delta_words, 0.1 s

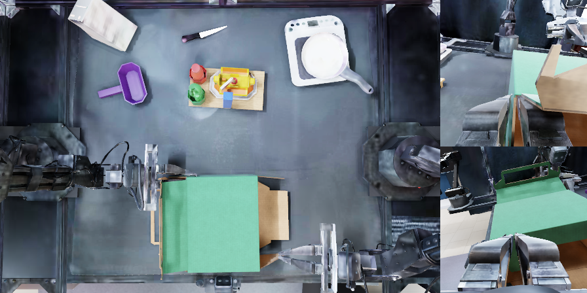R 135 697 -207, -99 16 3, 6 18 98, 0. L -70 745 -39, 99 12 -1, 1 -12 -99, 2. Camera 852, -1 100 4, 100 1 0

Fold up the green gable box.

R left 1 down 14 near 23 cw 3 tipright 1 L close 2
